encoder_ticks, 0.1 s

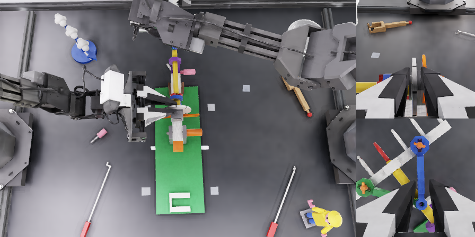R joints -18 44 -45 -28 101 104, 242 -3 162, 38 -30 -88, -58 -82 3, 14. L joints 14 12 51 15 -54 -8, 68 15 131, 3 -98 -18, -100 -3 1, 12. Camera -156 -7 800, 29 1 -96, -1 -100 -1
1841,2544,1539,1731,3196,3232,14,2203,2184,2628,2222,1438,1960,12

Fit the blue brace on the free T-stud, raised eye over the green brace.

1840,2544,1539,1731,3196,3232,15,2209,2169,2641,2229,1438,1956,13
